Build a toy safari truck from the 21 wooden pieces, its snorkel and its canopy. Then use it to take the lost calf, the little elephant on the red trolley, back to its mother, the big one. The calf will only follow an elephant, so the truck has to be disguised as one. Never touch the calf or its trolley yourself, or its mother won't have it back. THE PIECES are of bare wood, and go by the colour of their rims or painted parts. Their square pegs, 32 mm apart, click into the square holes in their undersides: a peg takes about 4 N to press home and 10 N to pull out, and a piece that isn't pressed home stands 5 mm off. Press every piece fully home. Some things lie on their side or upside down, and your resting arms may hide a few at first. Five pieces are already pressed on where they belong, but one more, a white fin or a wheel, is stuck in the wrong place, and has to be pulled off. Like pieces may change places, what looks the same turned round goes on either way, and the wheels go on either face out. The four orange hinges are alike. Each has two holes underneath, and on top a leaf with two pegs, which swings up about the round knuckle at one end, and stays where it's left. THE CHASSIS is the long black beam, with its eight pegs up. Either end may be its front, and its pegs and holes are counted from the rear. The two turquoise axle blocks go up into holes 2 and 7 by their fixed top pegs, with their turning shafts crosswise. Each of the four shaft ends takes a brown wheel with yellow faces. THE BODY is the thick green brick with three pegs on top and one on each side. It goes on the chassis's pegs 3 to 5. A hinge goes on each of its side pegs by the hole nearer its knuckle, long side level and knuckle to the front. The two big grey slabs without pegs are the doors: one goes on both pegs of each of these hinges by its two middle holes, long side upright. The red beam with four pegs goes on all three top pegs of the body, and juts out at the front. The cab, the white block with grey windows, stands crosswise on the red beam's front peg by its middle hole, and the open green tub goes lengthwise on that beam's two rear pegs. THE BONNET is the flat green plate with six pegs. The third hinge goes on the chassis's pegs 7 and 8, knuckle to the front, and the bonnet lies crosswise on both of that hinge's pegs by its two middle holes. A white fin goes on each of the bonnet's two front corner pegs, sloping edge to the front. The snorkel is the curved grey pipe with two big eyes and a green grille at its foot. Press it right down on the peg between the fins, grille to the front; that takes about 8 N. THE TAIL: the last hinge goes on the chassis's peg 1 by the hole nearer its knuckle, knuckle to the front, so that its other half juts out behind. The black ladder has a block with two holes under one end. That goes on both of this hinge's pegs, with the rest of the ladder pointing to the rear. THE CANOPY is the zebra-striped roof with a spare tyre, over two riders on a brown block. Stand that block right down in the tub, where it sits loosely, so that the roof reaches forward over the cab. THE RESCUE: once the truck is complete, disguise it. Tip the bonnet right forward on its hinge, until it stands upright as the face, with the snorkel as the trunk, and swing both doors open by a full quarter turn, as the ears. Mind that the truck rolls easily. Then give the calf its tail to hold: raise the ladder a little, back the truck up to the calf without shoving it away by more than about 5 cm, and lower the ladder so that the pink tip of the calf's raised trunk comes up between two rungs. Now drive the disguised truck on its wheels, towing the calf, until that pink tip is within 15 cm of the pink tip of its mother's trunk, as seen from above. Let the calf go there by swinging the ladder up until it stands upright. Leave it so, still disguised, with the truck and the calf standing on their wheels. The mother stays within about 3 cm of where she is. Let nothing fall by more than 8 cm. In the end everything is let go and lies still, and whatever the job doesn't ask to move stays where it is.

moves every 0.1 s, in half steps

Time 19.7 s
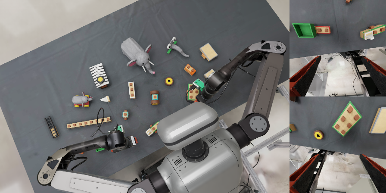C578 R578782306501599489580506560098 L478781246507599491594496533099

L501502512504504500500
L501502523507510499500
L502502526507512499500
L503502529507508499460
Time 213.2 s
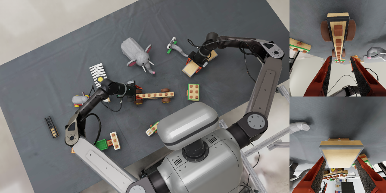C578 R569807358478594475575500433063 L497796317561579506496496600044

R500504500
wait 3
R495498502
R490496502
R487494500500502500490
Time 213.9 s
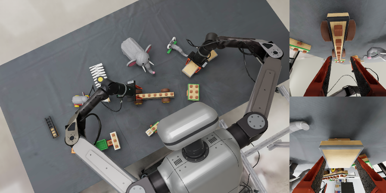C578 R568807358478594475575500434063 L497796317561579506496496600044

R487492500
R493494501
R495494502
R497494501
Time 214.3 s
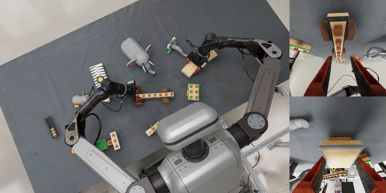C578 R567807357478594475575499433063 L497796317561579506496496600044

R499494502
R498494504
R498494504
R499494502
R499494502
R498494504
R498494504
R499494502
R499494502
R499494502
R501496503
R504498505
R504498505
R505500503
R505500503
R507500504
R505502503
R504504502
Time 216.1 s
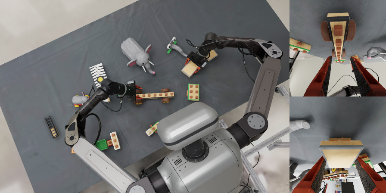C578 R567807358478594475575500433063 L497796317561579506496496600044

R504504502
R504506502
R502506501
R502506501
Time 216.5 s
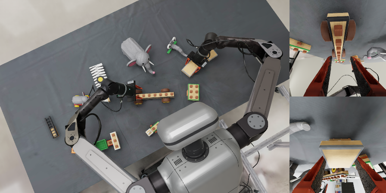C578 R568807358478594475574499433063 L497796317561579506496496600044

R500508500
R500508500
R500508500
R500504500
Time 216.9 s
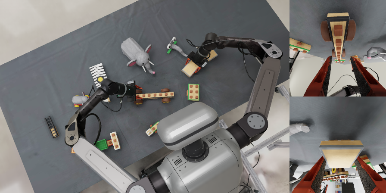C578 R568808358478594475574499433063 L497796317561579506496496600044

hold
R500504500
R500504500
R500504500
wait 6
R500498500
R500492500
R500488500
R500482500
R499484497500494500490
R499488497500490500490
R499490497500492500490
R499492497
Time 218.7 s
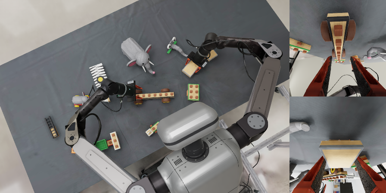C578 R568808358479594475576500435063 L497796317561579506496496600044

R499494497
R498494499
R498492499
R498494499
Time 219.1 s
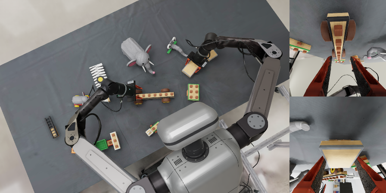C578 R568808358479594475577500436063 L497796317561579506496496600044

R498496499
R498498499
R500500500
R500502500
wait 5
R498498499
R500492500
R500486500
R499482497
R495482502
R494486503
R491488504
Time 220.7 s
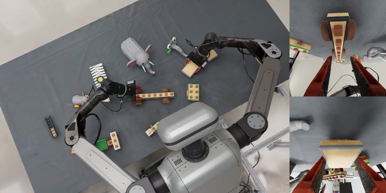C578 R568808358479594474577500436063 L497796317561579506496496600044

R489488503
R489488503
R491488504
R491490504
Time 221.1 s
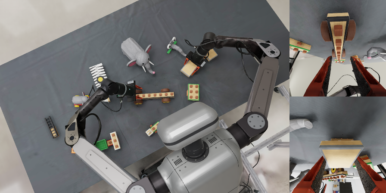C578 R566808358479594474577500436063 L497796317561579506496496600044

R494490503
R496492503
R497492501
R500494500
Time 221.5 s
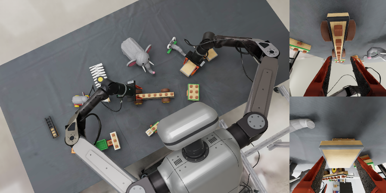C578 R565808359479594475577500436063 L497796317561579506496496600044

R499494502
R499494502
R500496500
R502498501
R502500501
R502502501
R500504500
R501502498
R503502499
R503502499
R504502497
R503502499
hold
R503502499
R501502498
R503502499
R503502499
hold
R502502496
R501502498
R503498499
R503492499
R502486496
R501482498
R497484501
R495486502
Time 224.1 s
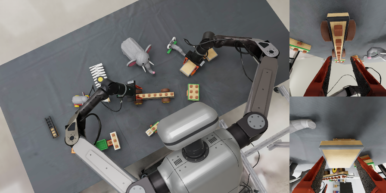C578 R565808359479594475577500436063 L497796317561579506496496600044

R492488502
R490488502
R490488502
R492490502
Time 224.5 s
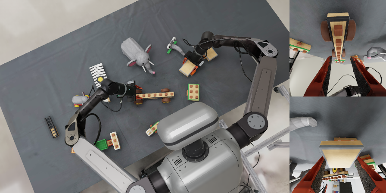C578 R564808359479594474577500436063 L497796317561579506496496600044

R494490503
R495492502
R496492503
R496494503
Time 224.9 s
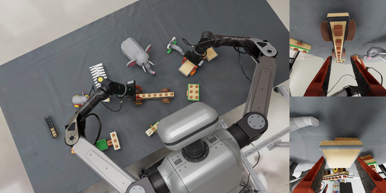C578 R563808360479594474577500436063 L497796317561579506496496600044

R497492501
R499494502
R500496500
R500498500
R500500500
R500502500
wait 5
R500498500
R500492500
R500488500
R500482500
R498484499
R497488501
R496490500
R497492501
R496492498
R496494498
R497492501
R498494499
R498496499
R498498499
hold
R498500499
R498502499
R498504499
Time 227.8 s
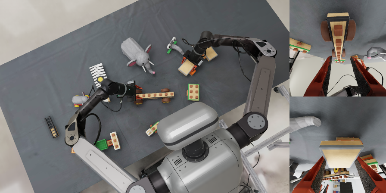C578 R563808360479594475577500436063 L497796317561579506496496600044

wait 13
R501498498
R501492498
R499488497
R499482497
R500478500
R500474500
R498470499
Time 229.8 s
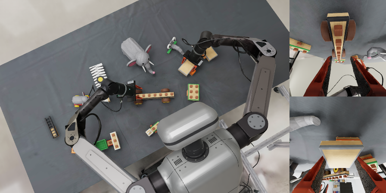C578 R563808360479594474577500436063 L497796317561579506496496600044

R497466501
R499464502
R500466500
R500472500
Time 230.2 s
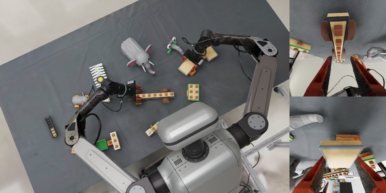C578 R562805360479595475577500436063 L497796317561579506496496600044

R500478500
R500482500
R498482499
R499488502
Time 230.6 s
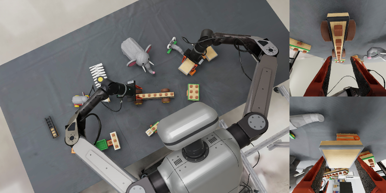C578 R562803360479594475577500436063 L497796317561579506496496600044

R500490500
R500490500
R500490500
R500490500
R500494500
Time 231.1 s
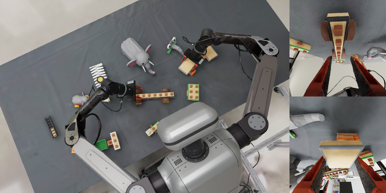C578 R562802360479594475577500436063 L497796317561579506496496600044

hold
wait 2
R506500497
R512502495
R516504495
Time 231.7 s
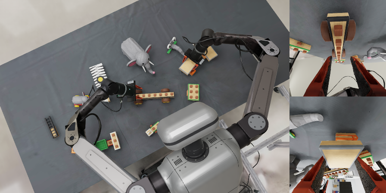C578 R563802360479594475577500437063 L497796317561579506496496600044

R516506495
R514506496500502500490
R511508497
R509510496500502500490
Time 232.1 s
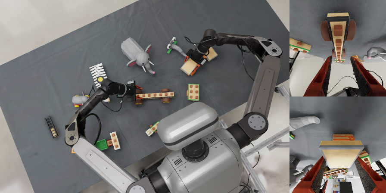C578 R565802359479594475577500436063 L497796317561579506496496600044

R509512496
R509510496500504500490
R509510496
R509510496
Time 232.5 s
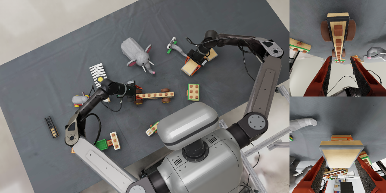C578 R567803359479594475576500435063 L497796317561579506496496600044

R506510497
R505508498
R505508498
R505508498500502500490
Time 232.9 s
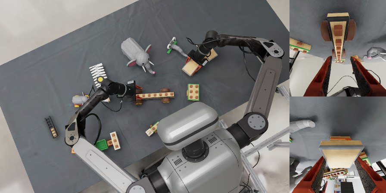C578 R568804359479594475575500434063 L497796317561579506496496600044

R504510497
R502510496
R502510496
R501510498
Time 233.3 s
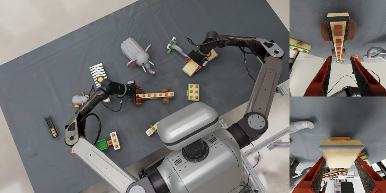C578 R568804358478594475575500434063 L497796317561579506496496600044

R501512498
R501512498
R501512498
R500510500
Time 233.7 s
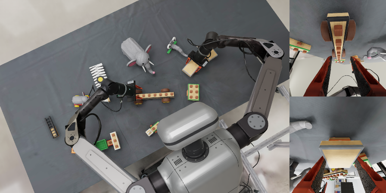C578 R568805358478594475575500434063 L497796317561579506496496600044

R500508500
R500506500
R500506500
R500506500
R500504500
hold
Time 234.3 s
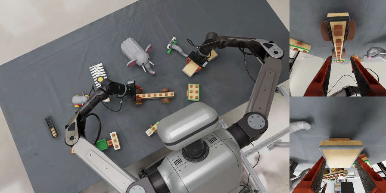C578 R568806358478594475575500434063 L497796317561579506496496600044

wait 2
R500504500
R500506500
R502506501
R500504500
R500504500
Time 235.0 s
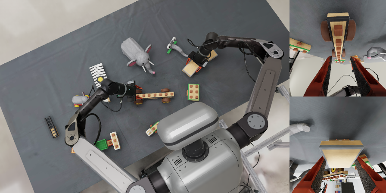C578 R569807358478594475575500433063 L497796317561579506496496600044

R498504499
R498506499
R498504499
R498504499
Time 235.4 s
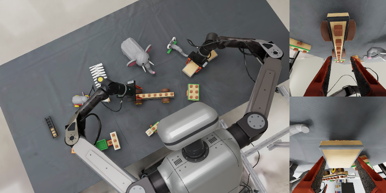C578 R569808358478594475574500433063 L497796317561579506496496600044

R498506499
R498506499
R498506499
R499508497
